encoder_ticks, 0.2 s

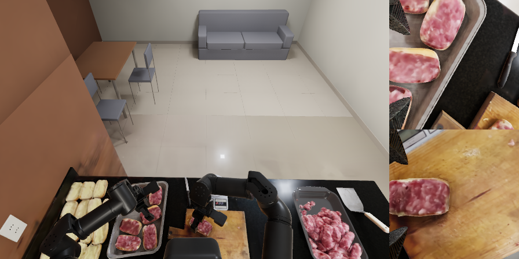R joints -101 -16 111 -92 48 -66 33, 365 -31 68, 0 0 -100, -86 51 0, 95. L joints -56 61 -55 -122 37 82 -39, 421 245 80, 14 -23 -96, -86 -51 0, 95. Camera -43 -23 1188, 70 3 -71, 3 -100 -1
894,1861,3310,1002,2597,1303,2429,95,1410,2745,1419,659,2463,2984,1606,95

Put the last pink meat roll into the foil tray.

917,1794,3278,1009,2551,1310,2482,95,1410,2745,1419,659,2463,2984,1606,95
